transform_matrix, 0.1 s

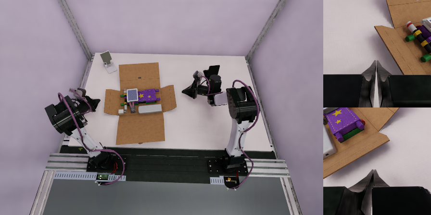R 428 -93 58, 34 92 -18, 91 -37 -17, 0. L 355 419 48, 90 -39 -18, -35 -91 23, 0. Camera -187 29 930, 49 1 -87, 3 -100 0
right matrix: 0.226 0.912 0.343 0.428 0.101 -0.372 0.923 -0.093 0.969 -0.174 -0.176 0.058; gripper: 0.000
left matrix: 0.255 -0.350 0.901 0.355 0.145 -0.908 -0.394 0.419 0.956 0.231 -0.180 0.048; gripper: 0.000

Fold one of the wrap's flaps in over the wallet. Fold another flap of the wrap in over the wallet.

right matrix: 0.203 0.938 0.282 0.416 0.099 -0.306 0.947 -0.084 0.974 -0.165 -0.155 0.051
left matrix: 0.209 -0.411 0.887 0.346 0.104 -0.893 -0.439 0.417 0.972 0.184 -0.144 0.047
